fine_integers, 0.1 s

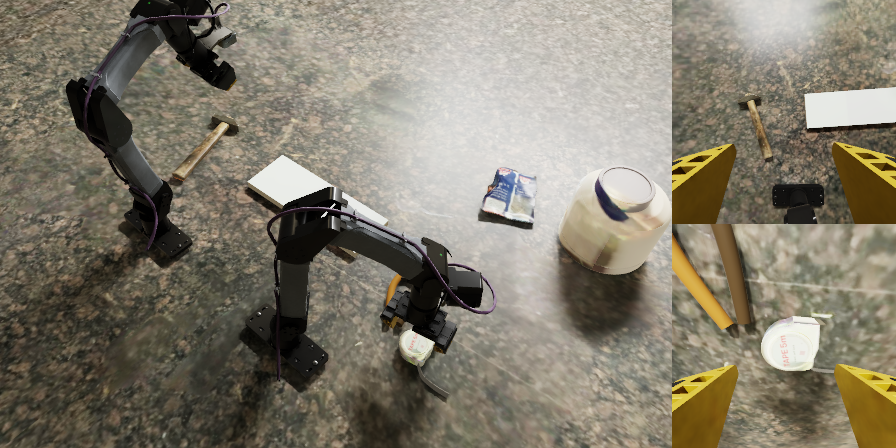R 176 -443 66, -1 1 -100, 19 -98 -1, 93. L 280 273 310, 47 0 -88, -2 -100 -1, 93. Camera -401 -739 1172, 48 43 -77, 68 -74 0
17591,-44348,6644,-31150,-3058,113,9300,27976,27264,31035,-30417,287,-7568,9300

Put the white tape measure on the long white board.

17908,-44669,3953,-31284,-2797,-25,9300,27974,27262,31038,-30417,287,-7569,9300
